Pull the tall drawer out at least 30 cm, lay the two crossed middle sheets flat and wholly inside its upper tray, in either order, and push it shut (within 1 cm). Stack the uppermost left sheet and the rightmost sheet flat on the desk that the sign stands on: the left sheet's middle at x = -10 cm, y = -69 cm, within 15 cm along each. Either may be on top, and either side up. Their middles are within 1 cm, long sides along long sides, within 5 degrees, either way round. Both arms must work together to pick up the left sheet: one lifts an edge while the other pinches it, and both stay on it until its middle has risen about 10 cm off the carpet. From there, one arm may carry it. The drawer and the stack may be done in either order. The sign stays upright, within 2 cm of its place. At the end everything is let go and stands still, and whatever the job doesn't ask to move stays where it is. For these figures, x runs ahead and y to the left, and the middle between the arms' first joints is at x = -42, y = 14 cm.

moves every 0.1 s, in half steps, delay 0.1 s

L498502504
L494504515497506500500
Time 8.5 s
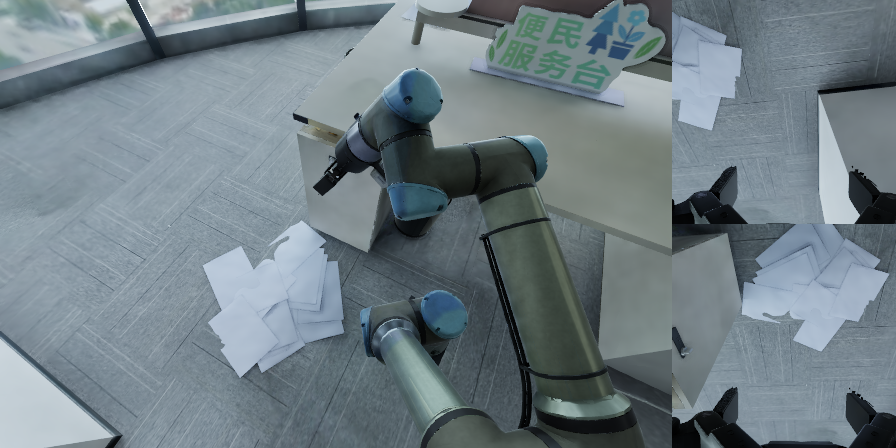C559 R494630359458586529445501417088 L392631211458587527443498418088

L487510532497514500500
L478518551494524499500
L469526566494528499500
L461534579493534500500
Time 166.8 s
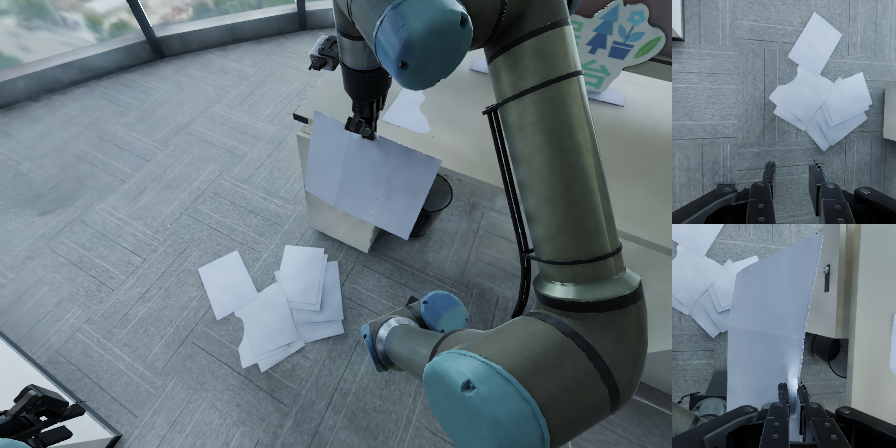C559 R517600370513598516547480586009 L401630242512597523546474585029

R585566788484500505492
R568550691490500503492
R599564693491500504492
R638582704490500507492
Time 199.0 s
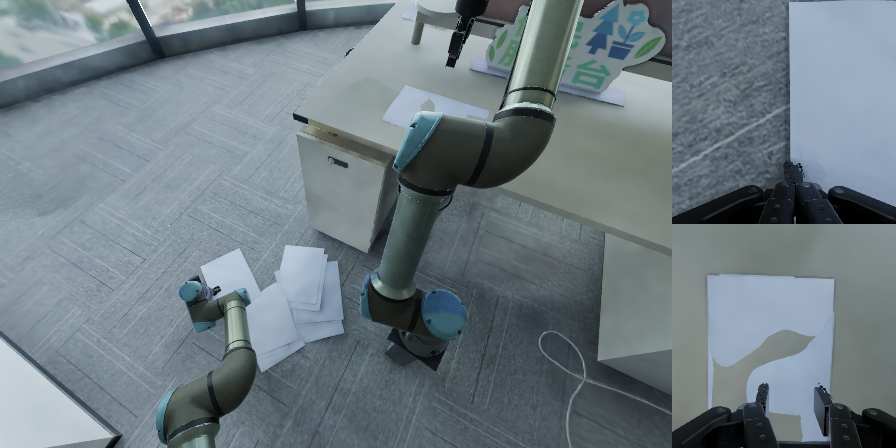C559 R582615450500600499548500588040 L350840356485596525586500550000

L506506498
L506506498
L504506499
L504504499
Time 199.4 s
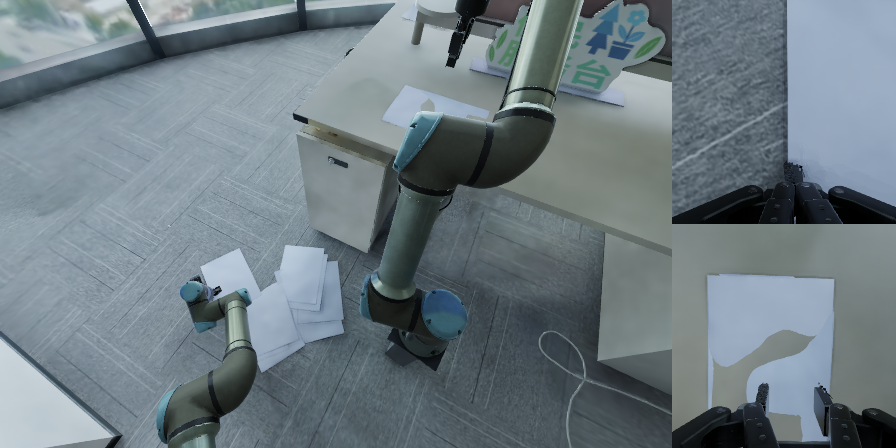C559 R582615450500600499548500588040 L351840357485596525586500550000

L506504501
L508508497
L506504501
L503506498
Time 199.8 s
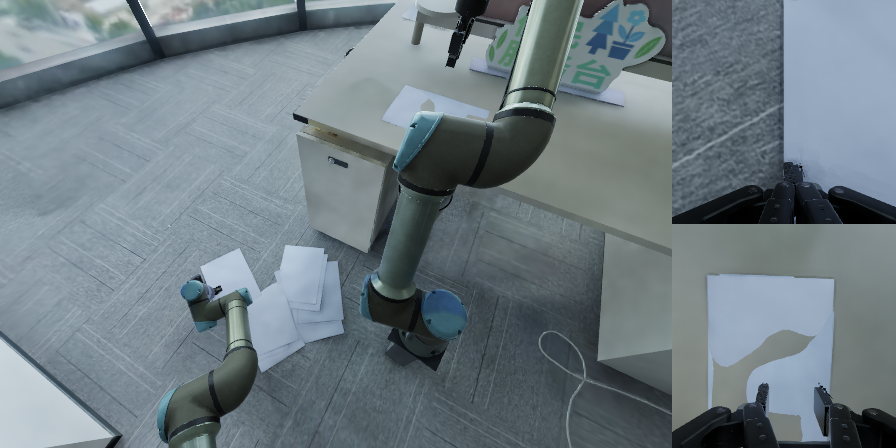C559 R582615450500600499548500588040 L352840357485596525586500550000

L500504497
L502506496
L502506496
L500506497
L500504497
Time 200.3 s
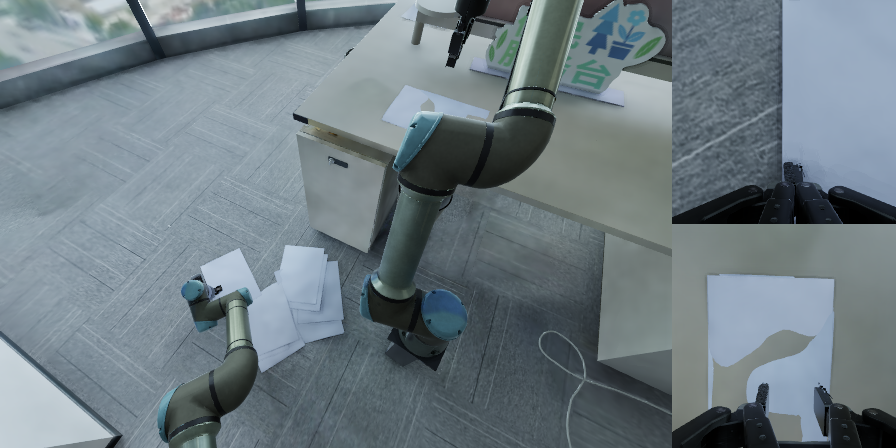C559 R582615450500600499548500588040 L352840357485596525586500550000

L500504497
L500504497
L500502497
L500502497
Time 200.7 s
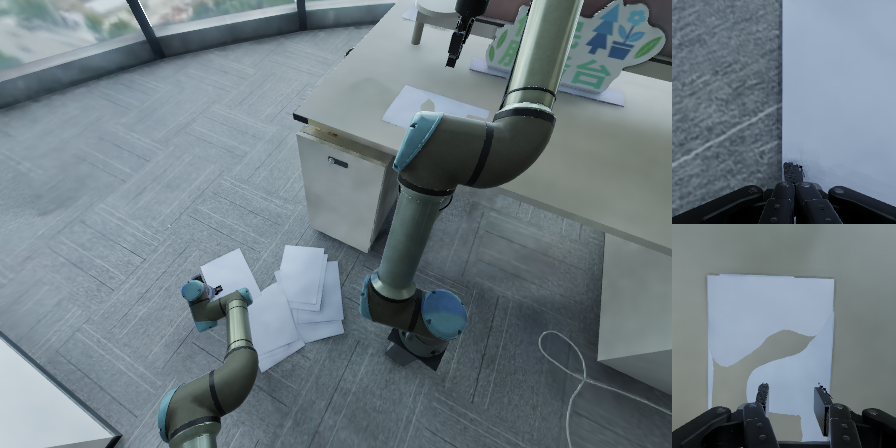C559 R582615450500600499548500588040 L351840357485596525586500550000

L500502497
L500502497
L500502497
L500502497
L500502497
L495502486
L480498463
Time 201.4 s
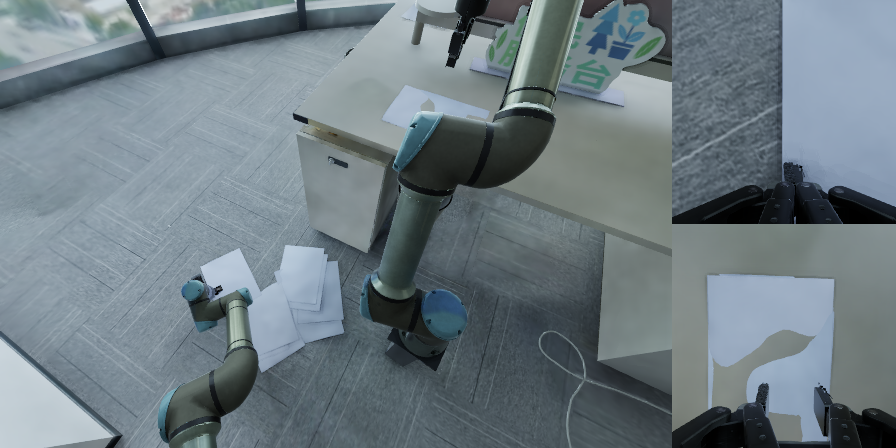C559 R582615450500600499548500588040 L351840357485595526586500550000

L469494438
L469490438
L500500500
L500500500
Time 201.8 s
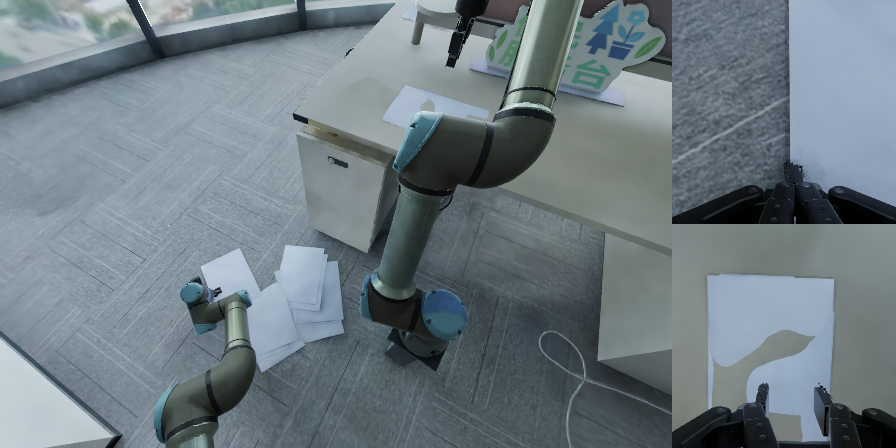C559 R582615450500600499548500588040 L350837358484595527586500551000

L509518488
L493502498
L508504521
L509504516
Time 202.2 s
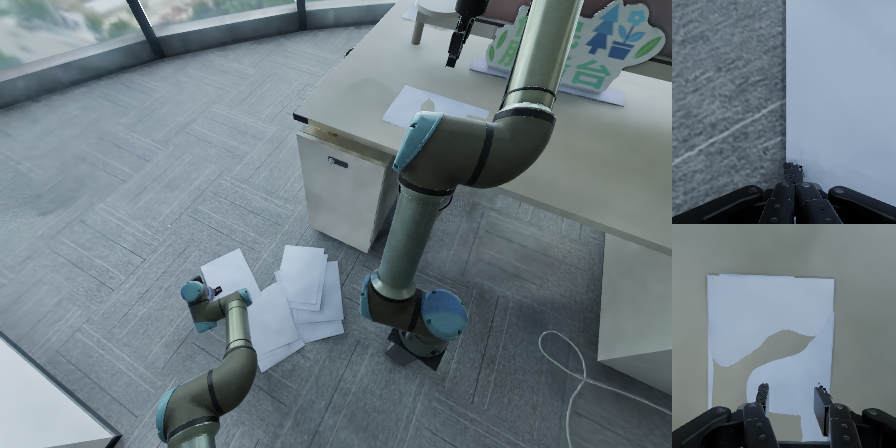C559 R582615450500600499548500588040 L352840358485596525586500551000

L506504505
L504504499
L503504498
L503496498
L503486498
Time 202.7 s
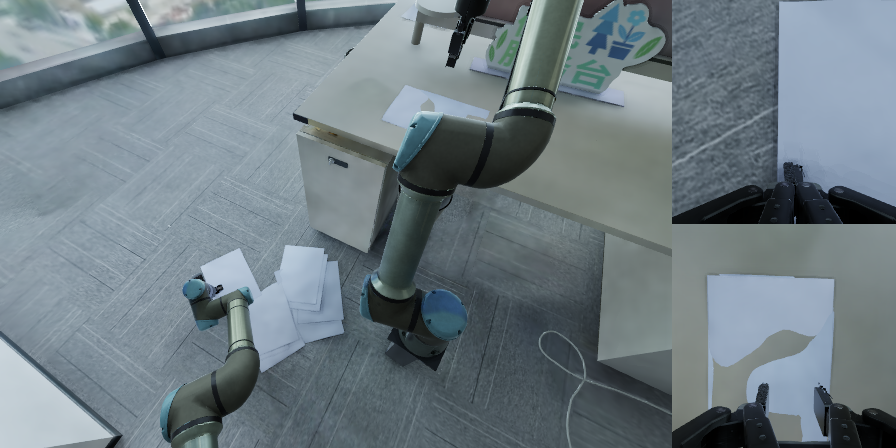C559 R582615450500600499548500588040 L352840358485595525586500551000

L500488493
L494490492
L490494490
L488494487
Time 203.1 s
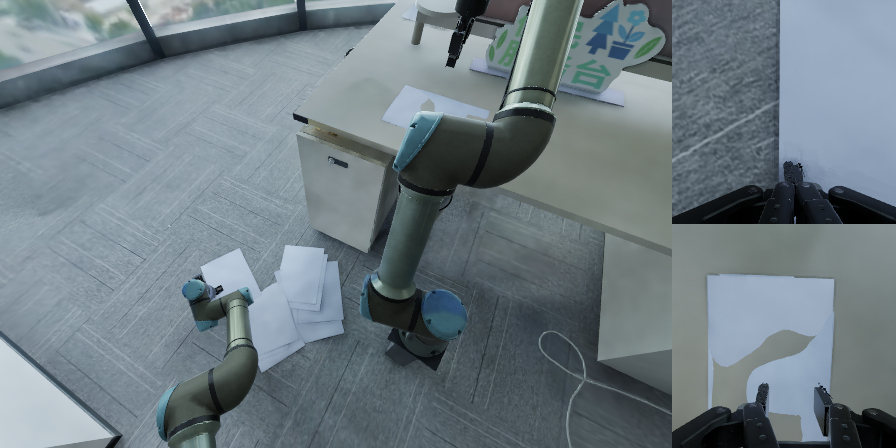C559 R582615450500600499548500588040 L352839356485596525586501551000

L490494490
L490494490
L491494494
L491494494
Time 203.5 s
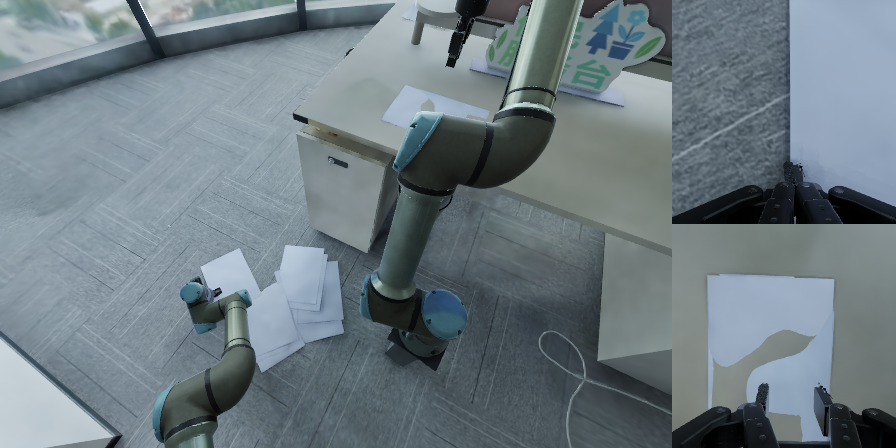C559 R582615450500600499548500588040 L351839354485596525586501551000

L492494496
L494494495
L494494495
L495494496
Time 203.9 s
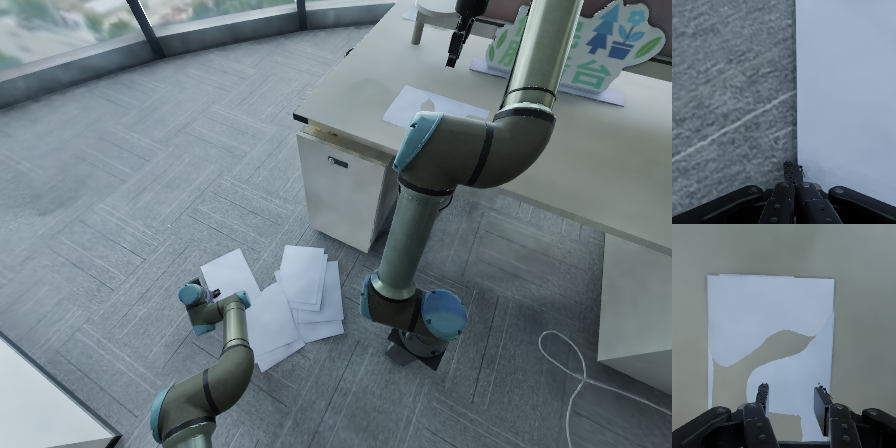C559 R582615450500600499548500588040 L350840353485596525586501551000

L493494498
L493494498
L493494498
L493494498
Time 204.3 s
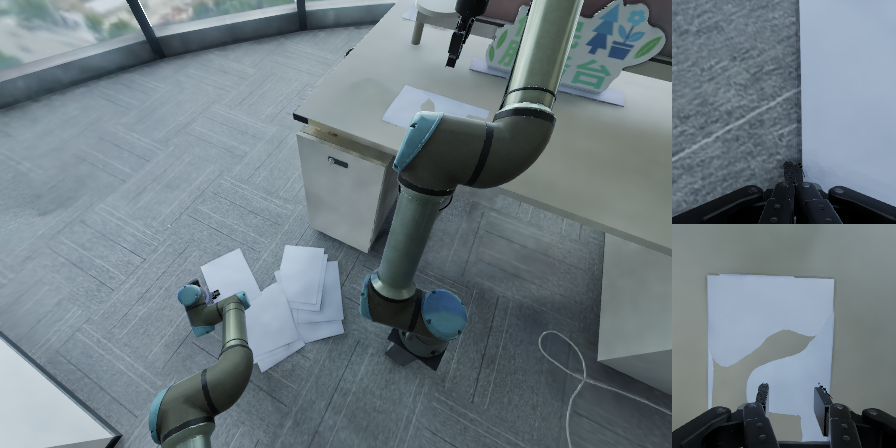C559 R582615450500600499548500588040 L350840352485596525586501551000

L494494499
L493494498
L495494496
L493494498
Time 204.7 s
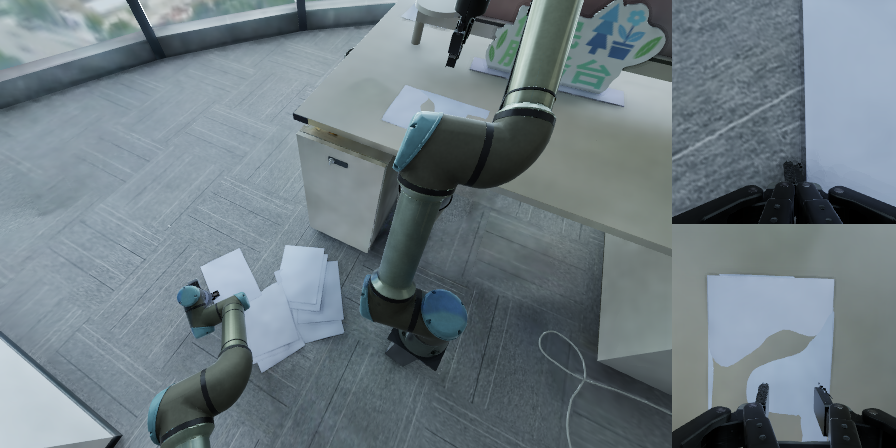C559 R582615450500600499548500588040 L349840351485596525586501551000

L494494499
L494494499
L495496496
L496494498
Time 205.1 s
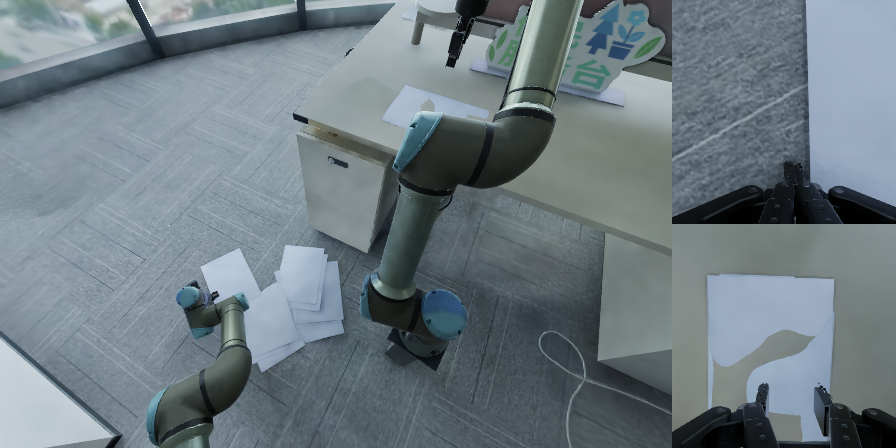C559 R582615450500600499548500588040 L349840350485596525586501551000

L496492501
L497492502
L497494502
L497494502
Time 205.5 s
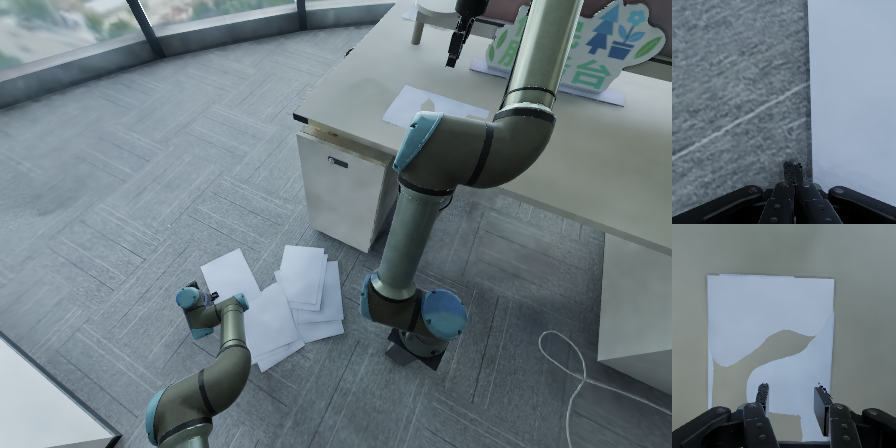C559 R582615450500600499548500588040 L349840350485596525586501551000

L497494502
L498496501
hold
hold
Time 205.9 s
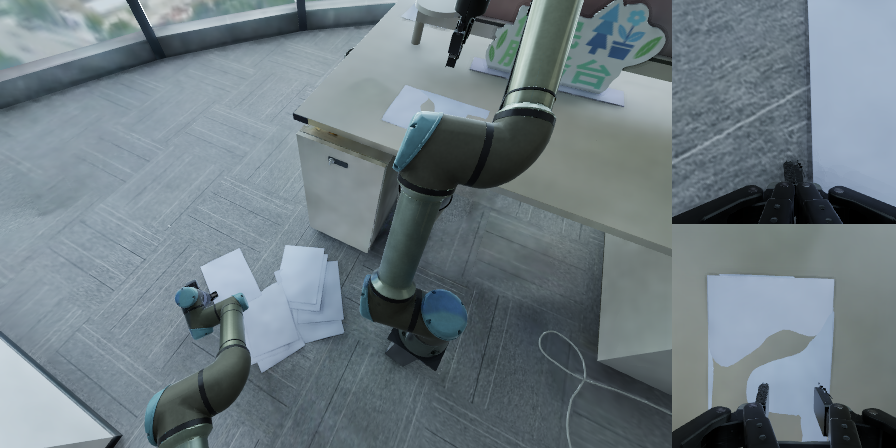C559 R582615450500600499548500588040 L348839350485596525586500550000

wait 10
L499502498
L498502497
L498502497
L499504496
L499504496
L498506494
L498504494
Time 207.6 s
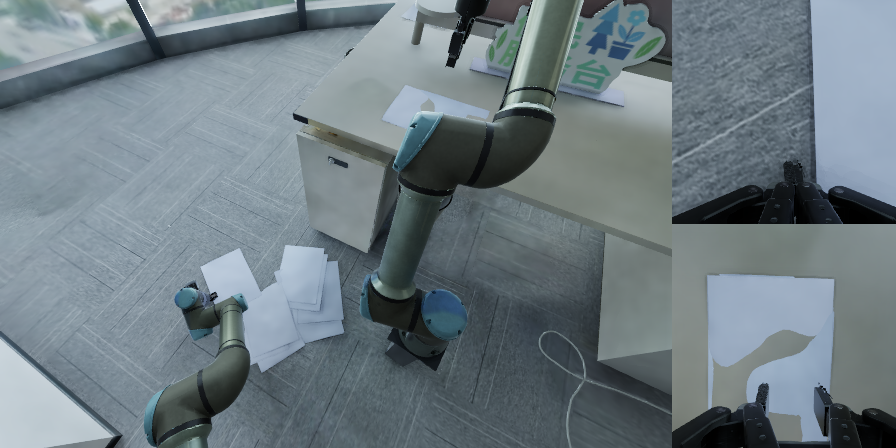C559 R582615450500600499548500588040 L348839349485596525586500550000

L499504496
L499506496
L498504497
L498506494
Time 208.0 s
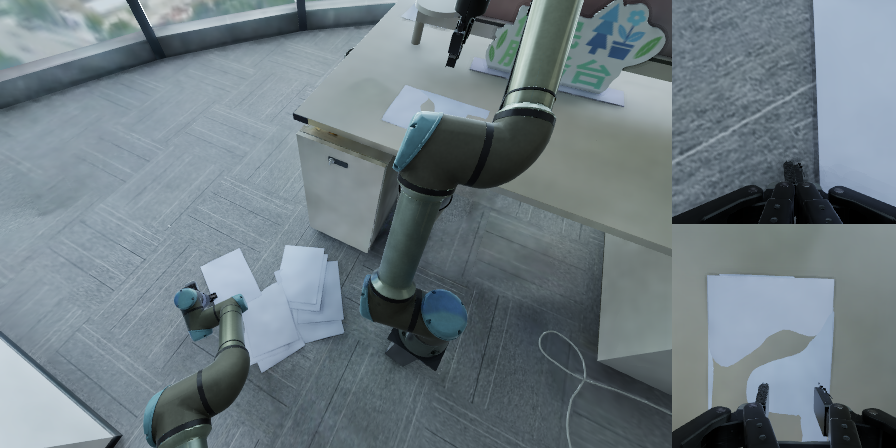C559 R582615450500600499548500588040 L347839349485595525586500550000

L501510492
L501508494
L500506497
L502506496
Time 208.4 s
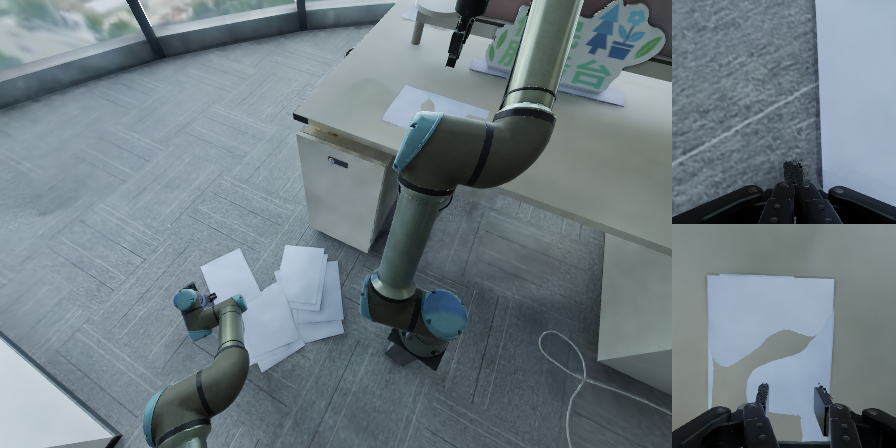C559 R582615450500600499548500588040 L347840348485596525586500550000

L502504499
hold
hold
hold
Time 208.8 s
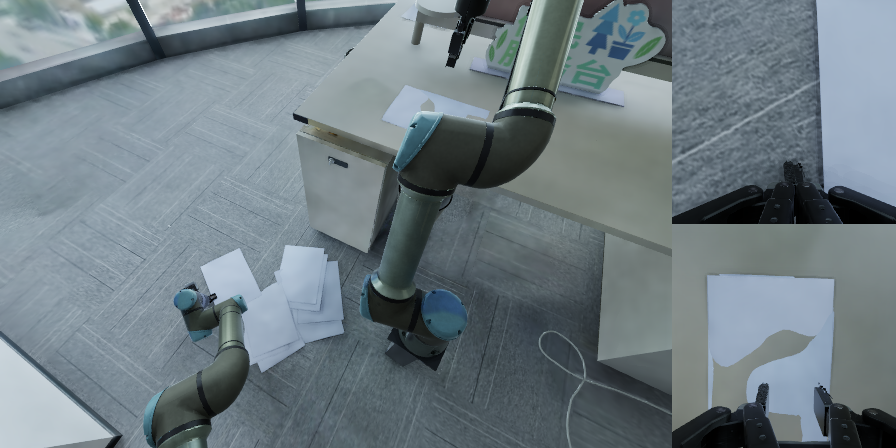C559 R582615450500600499548500588040 L347840348485596525586500550000

hold
L503502500
L504500502
L505500504
L506500505
L509500506
L509500506
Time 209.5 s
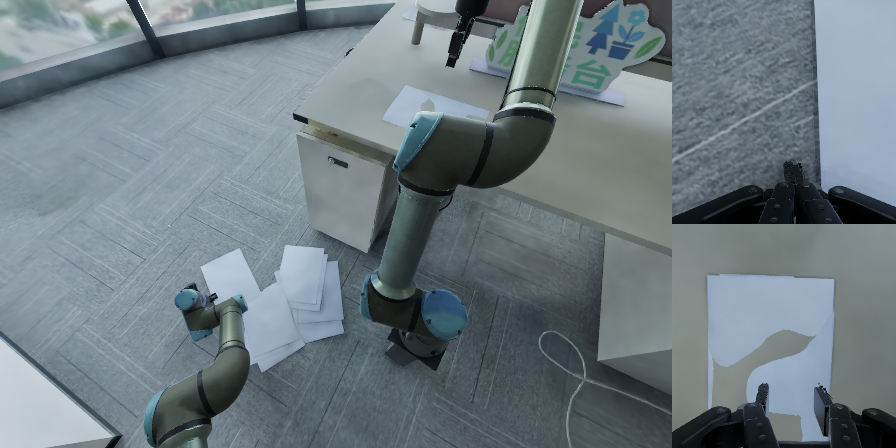C559 R582615450500600499548500588040 L348840349485596525586500550000

L506500505
L506500505
L506500505
L506500505
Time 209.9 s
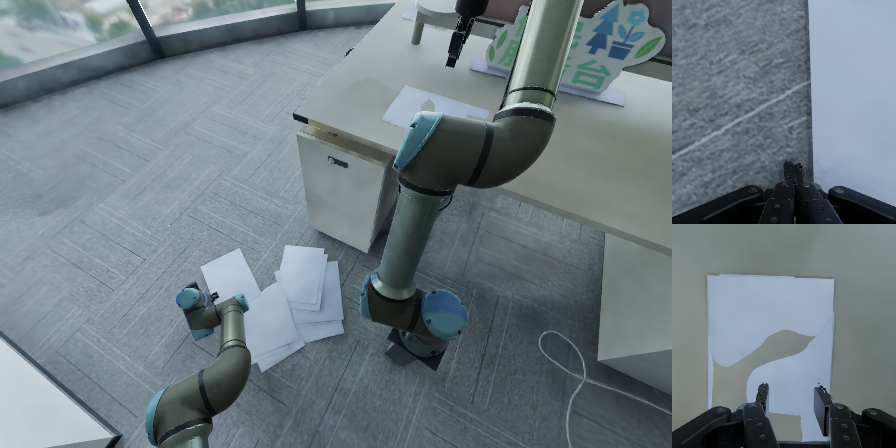C559 R582615450500600499548500588040 L349840350485596525586500550000

L506500505
L506500505
L506500505
L506500505
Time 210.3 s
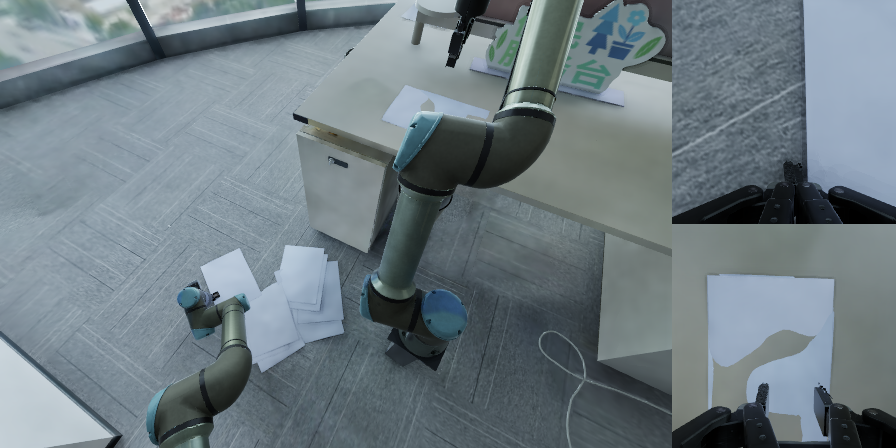C559 R582615450500600499548500588040 L350840350485596525586500550000

L506500505
L505500504
L506500505
L506500505
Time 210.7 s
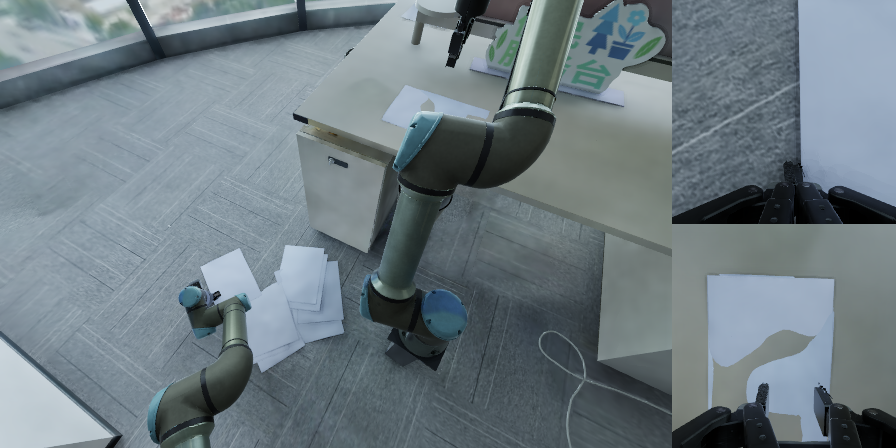C559 R582615450500600499548500588040 L351840351485596525586500550000

L505500504
L504500502
L505500504
L505500504
L506500505
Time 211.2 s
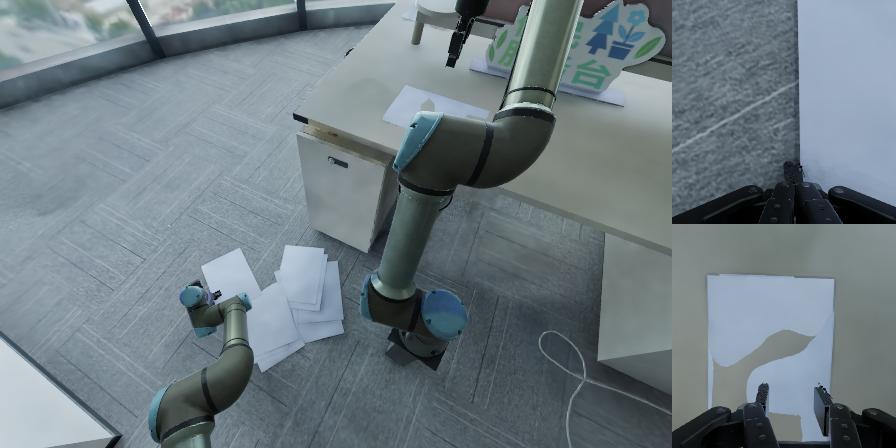C559 R582615450500600499548500588040 L352840352485596525586500551000

L505500504
L505500504
L507502502
L507502502
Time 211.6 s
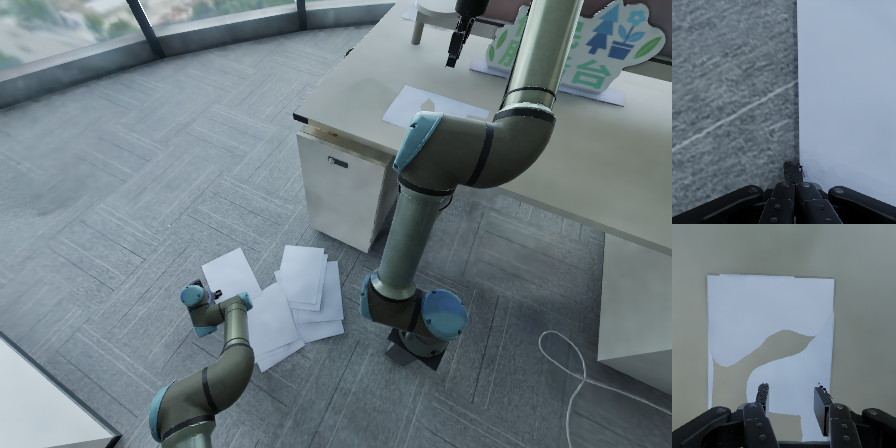C559 R582615450500600499548500588040 L352840352485596525586500551000

L507502502
L508502504
L508502504
L508502504
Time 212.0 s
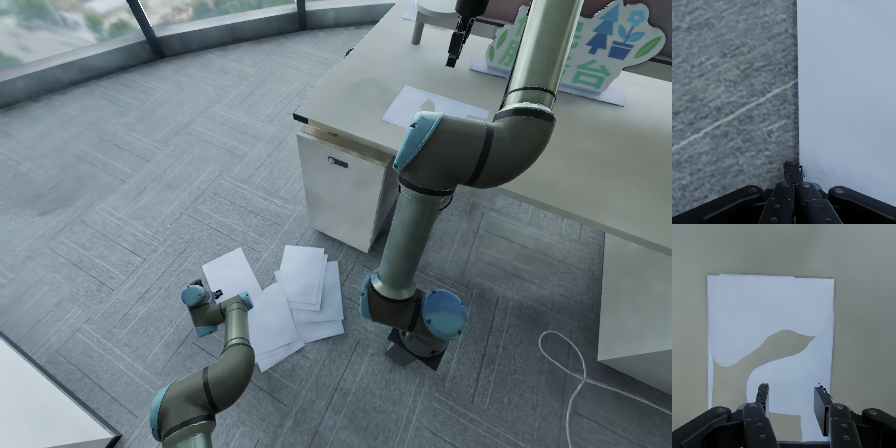C559 R582615450500600499548500588040 L353840353485596525586500551000

L506502501
hold
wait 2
L503490500
L503478500
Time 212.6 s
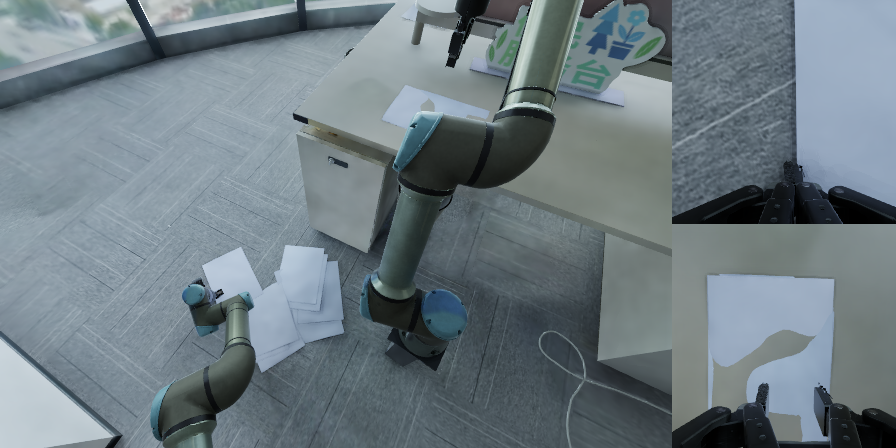C559 R582615450500600499548500588040 L353840353485596525586500551000

L500466500
L496466505
L496476505
L495488504
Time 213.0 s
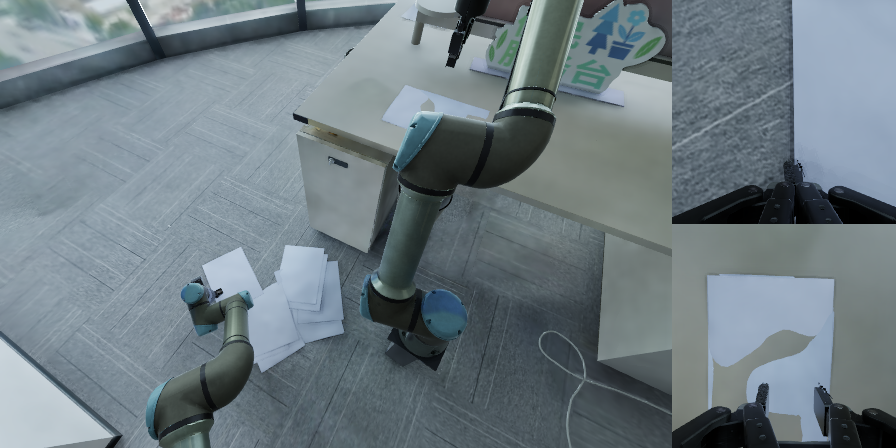C559 R582615450500600499548500588040 L354836352485596524586500550000

L495492504
L495492504
L496492505
L497492502
L497494502
L497496502
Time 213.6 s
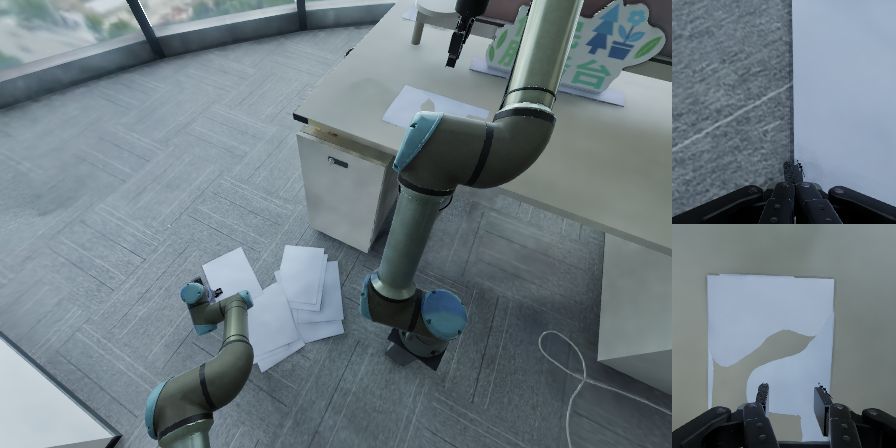C559 R582615450500600499548500588040 L354835353485596525586500550000

hold
hold
L502504496
L502504496
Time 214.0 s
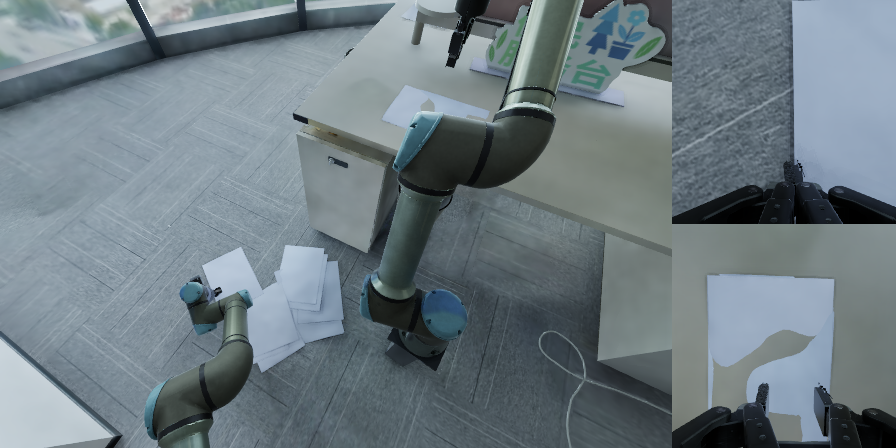C559 R582615450500600499548500588040 L353835353485596525586500550000

hold
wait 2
L497494500
L492478493
L487456482499500498500
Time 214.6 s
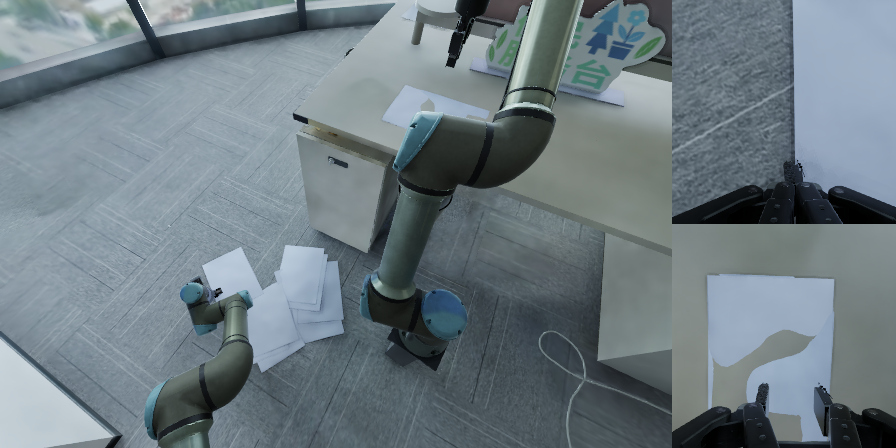C559 R582615450500600499548500588040 L353835352485596525586500550000

L480428473496500498500
L477408460
L478390444493500498500
L479376428495500496500
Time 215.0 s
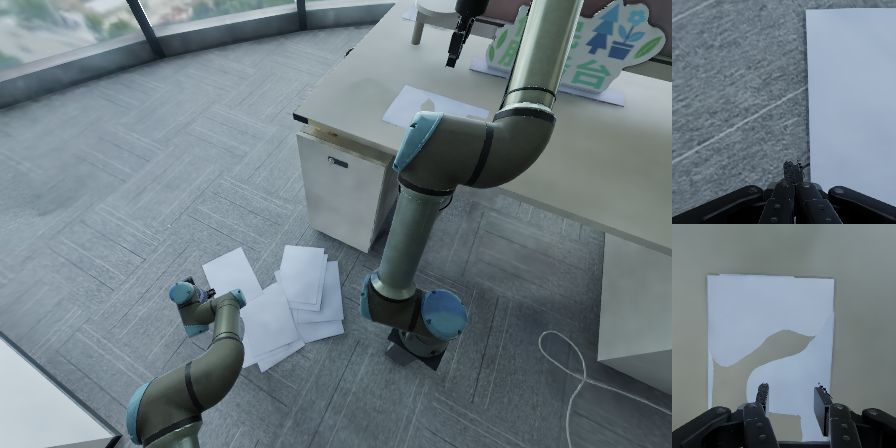C559 R582615450500600499548500588040 L350821345486597522586501550000

L483366413492500496500
L491362394495500496500
L501360384493500498500
L511364374495500496500
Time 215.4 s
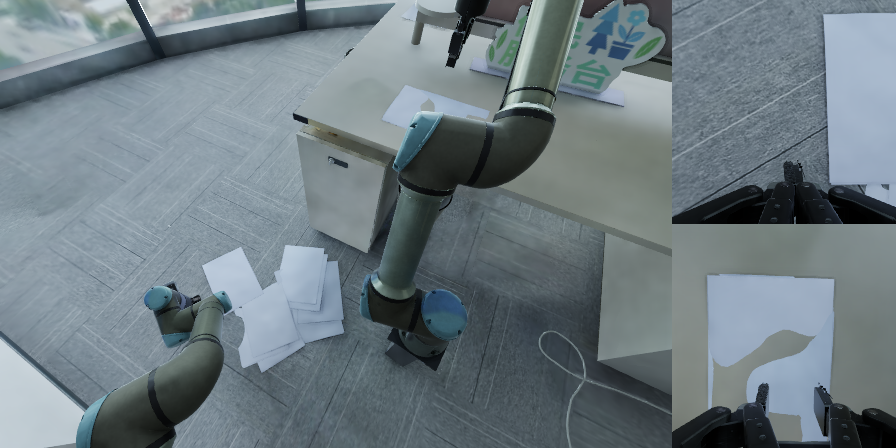C559 R582615450500600499548500588040 L348797327489598518586501550000

L519372368494500495500
L527384365495500496500
L531396372495500496500
L534412382
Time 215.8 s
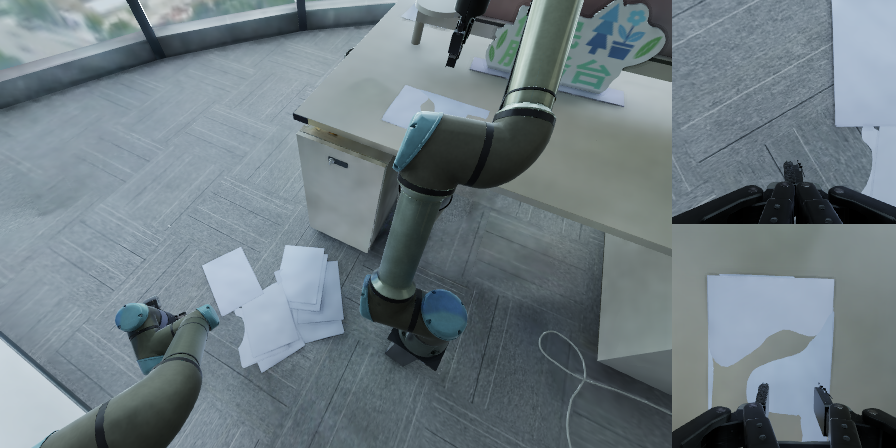C559 R582615450500600499548500588040 L353777303492599514586500550000

L529430398496500498500
L527450422
L517468452
L508486477
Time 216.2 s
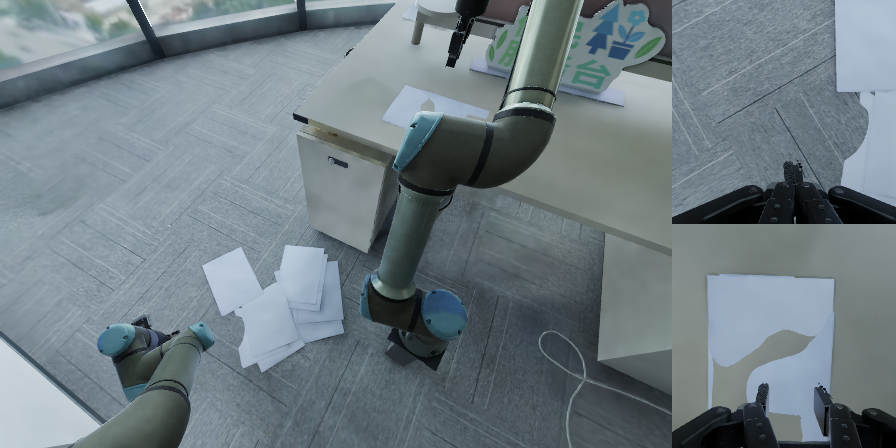C559 R582615450500600499548500588040 L358767288493599512586500550000

L499494496
hold
hold
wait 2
L500498500499500498540
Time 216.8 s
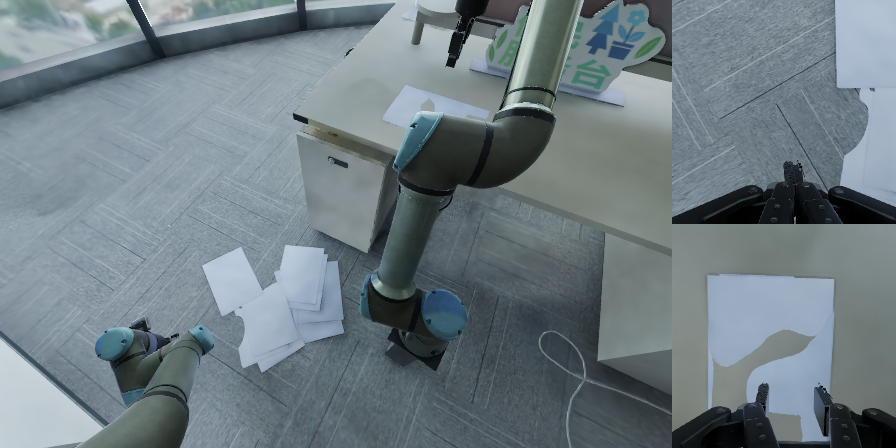C559 R582615450500600499548500588040 L358766288493599512586500550000

L500498500499500498540
L500498500500500500538
L500500500500500500525
L500500500500500500512
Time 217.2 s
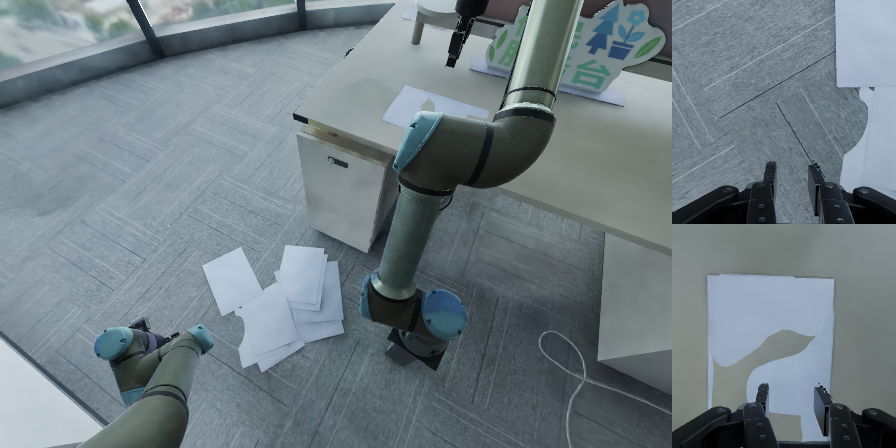C559 R582615450500600499548500588040 L358766287493599512586500550040

hold
hold
hold
hold
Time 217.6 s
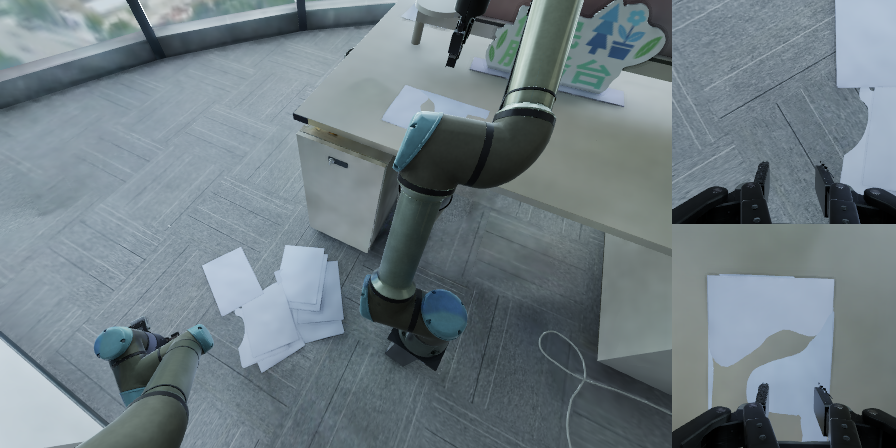C559 R582615450500600499548500588040 L358766288493599512586500550040

hold
hold
hold
hold
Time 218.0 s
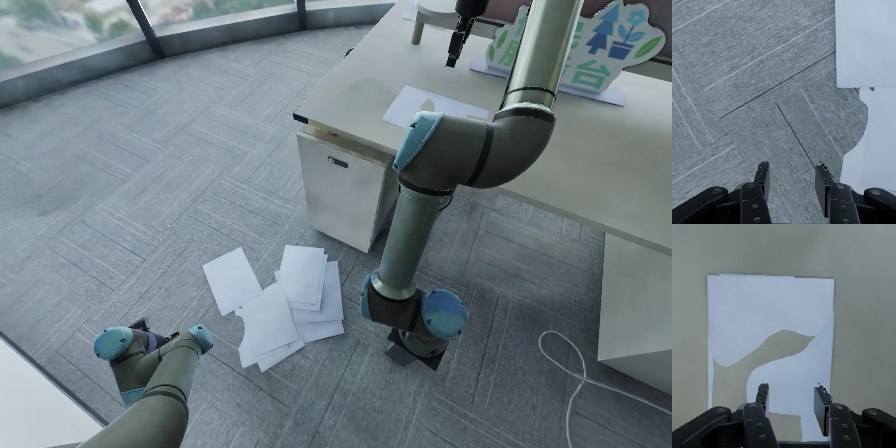C559 R582615450500600499548500588040 L358766288493599512586500550040

hold
hold
hold
hold
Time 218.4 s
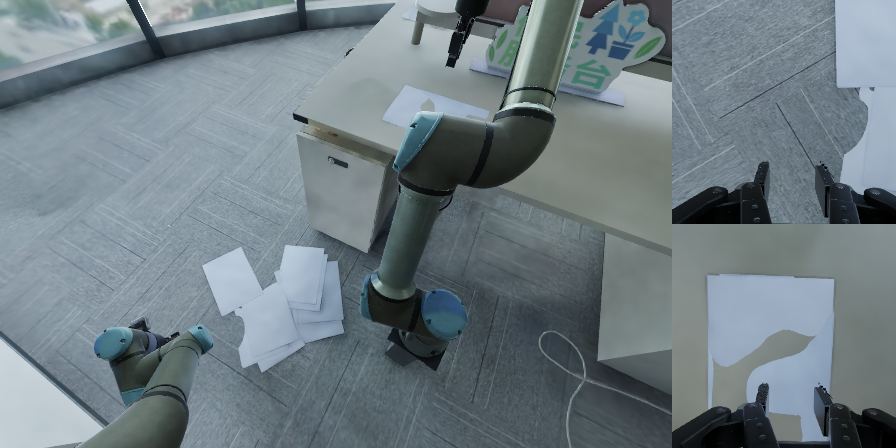C559 R582615450500600499548500588040 L358766288493599512586500550040

hold
hold
hold
hold
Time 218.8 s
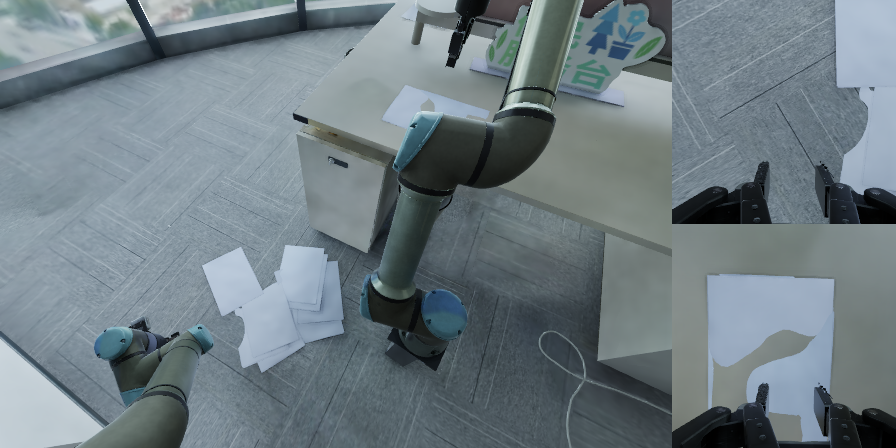C559 R582615450500600499548500588040 L358766288493599512586500550040

done
